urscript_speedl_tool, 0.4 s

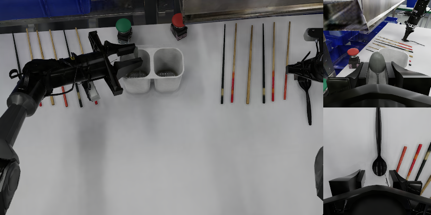R 379 980 406, -1 98 19, -100 -1 0, 50. L -65 873 411, 88 29 37, 41 -6 -91, 25. Camera 1019, 0 95 31, 100 0 0

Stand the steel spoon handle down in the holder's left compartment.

speedl(in_tool([0.000, 0.000, 0.000, 0.00, 0.00, 0.00]), a=5) # right
rq_move(105) # right
speedl(in_tool([0.002, -0.001, 0.000, 0.00, 0.00, -0.01]), a=5) # left
rq_move(255) # left
